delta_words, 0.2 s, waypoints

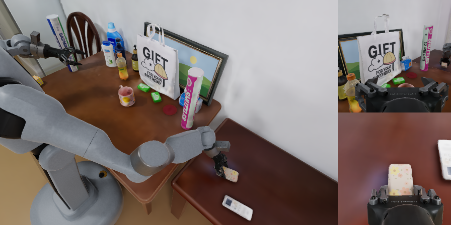R 342 913 378, 52 82 -24, -40 -1 -91, 58. L -445 569 870, 96 26 6, 6 0 -100, 101. Camera 867, 3 75 66, 100 -4 0

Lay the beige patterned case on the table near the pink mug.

R left 9 up 51 away 1 tipaway 0 close 41 L right 0 open 1
